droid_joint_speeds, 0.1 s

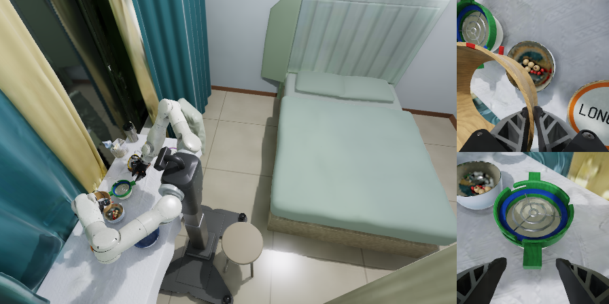R joints 35 -41 -73 -121 97 -3 -11, 408 -135 112, 49 46 -74, 69 -72 1, 54. L joints -30 -36 36 -102 -11 -11 -57, 456 175 216, 19 -24 -95, -58 75 -31, 3. Camera -374 658 1519, 10 -62 -78, -99 -16 0

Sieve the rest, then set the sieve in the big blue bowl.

[0.00, 0.10, -0.08, -0.05, -0.07, -0.08, -0.02, 0.35, 0.00, 0.00, 0.00, 0.00, 0.00, 0.00, 0.00, 1.00]
